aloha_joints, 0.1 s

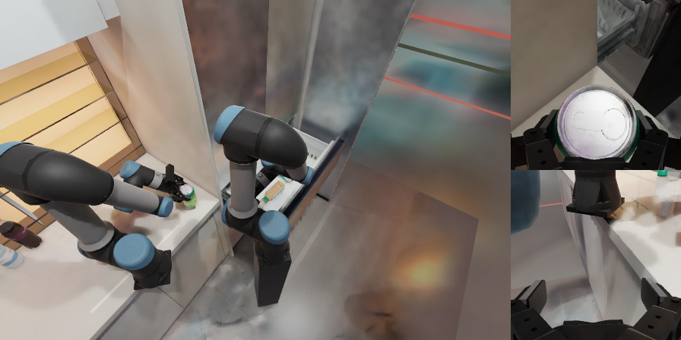R joints -218 -84 144 -83 -69 191, 193 -119 392, -46 81 -38, 88 48 -4, 85. L joints -207 -87 154 -178 -125 55, 303 89 402, 1 -64 -77, -100 -2 0, 63. Camera -386 -110 1381, 61 -11 -78, -18 -98 0
[-3.612, -1.513, 2.688, -3.114, -2.176, 0.966, 0.74, -3.802, -1.464, 2.507, -1.455, -1.207, 3.334, 1.00]

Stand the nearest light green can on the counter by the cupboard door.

[-3.612, -1.478, 2.691, -3.154, -2.176, 0.966, 0.28, -3.802, -1.464, 2.507, -1.455, -1.207, 3.334, 1.00]
